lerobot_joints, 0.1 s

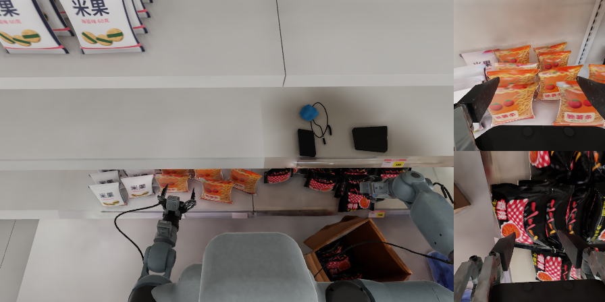R joints -154 -3 94 90 2 -2 -44, 423 -543 150, 31 0 -95, 95 0 31, 62. L joints 103 -73 -33 -128 -13 14 0, 416 222 232, 95 -13 -30, -14 -99 -3, 101. Camera 22 37 1323, 45 0 -89, -1 -100 -1
{"right_j1.pos": -154.0, "right_j2.pos": -2.8, "right_j3.pos": 94.2, "right_j4.pos": 89.7, "right_j5.pos": 2.0, "right_j6.pos": -1.5, "right_j7.pos": -44.5, "right_grip.pos": 61, "left_j1.pos": 102.6, "left_j2.pos": -72.8, "left_j3.pos": -33.3, "left_j4.pos": -127.7, "left_j5.pos": -12.8, "left_j6.pos": 14.0, "left_j7.pos": 0.3, "left_grip.pos": 100}

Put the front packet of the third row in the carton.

{"right_j1.pos": -156.2, "right_j2.pos": -5.7, "right_j3.pos": 92.7, "right_j4.pos": 87.0, "right_j5.pos": 3.5, "right_j6.pos": -1.5, "right_j7.pos": -40.8, "right_grip.pos": 62, "left_j1.pos": 102.6, "left_j2.pos": -72.8, "left_j3.pos": -33.3, "left_j4.pos": -127.7, "left_j5.pos": -12.8, "left_j6.pos": 14.0, "left_j7.pos": 0.3, "left_grip.pos": 100}
